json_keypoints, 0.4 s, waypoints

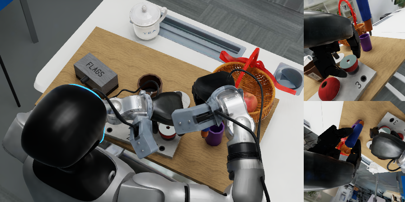R 300 -144 241, 7 -12 -99, 50 86 -6, 21, tips 13 73 133, 9 99 126, -39 46 65. L 286 -52 106, 8 4 -100, -40 92 0, 48, tips -3 -55 125, 1 -115 127, -41 -44 58. Camera -313 -317 1216, 50 26 -83, 46 -89 0
{"right": {"points": [291.0, -130.6, 360.3, 289.5, -161.9, 242.7, 309.9, -127.0, 240.1], "thumb": [12.8, 72.9, 133.3], "index": [9.2, 98.6, 125.9], "middle": [-39.5, 45.9, 65.0]}, "left": {"points": [276.6, -56.8, 225.6, 272.5, -20.8, 106.2, 300.1, -83.3, 105.9], "thumb": [-2.6, -54.5, 124.7], "index": [1.4, -115.3, 126.7], "middle": [-41.1, -44.2, 58.3]}}

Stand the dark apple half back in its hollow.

{"right": {"points": [293.8, -134.2, 364.2, 297.5, -155.9, 245.8, 308.0, -138.9, 244.7], "index": [9.2, 98.9, 126.0]}, "left": {"points": [281.3, -54.5, 228.8, 281.1, -26.2, 109.3, 303.1, -73.5, 109.4]}}
